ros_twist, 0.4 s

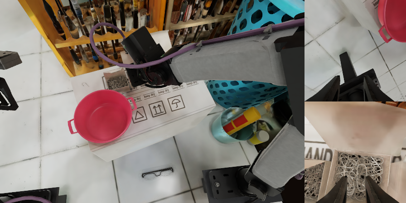R 367 -38 59, 57 20 -80, 35 -94 1, 20. L 215 267 174, -11 -23 -97, -38 -89 26, 27. Camera 25 -19 539, 42 -10 -90, -11 -99 6

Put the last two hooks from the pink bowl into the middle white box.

right_twist: {linear: {x: -0.055, y: -0.127, z: 0.149}, angular: {x: 0.01, y: -0.01, z: 0.00}}
right_gripper: {position: 0.019}
left_twist: {linear: {x: 0.000, y: 0.000, z: 0.000}, angular: {x: 0.00, y: 0.00, z: 0.00}}
left_gripper: {position: 0.028}
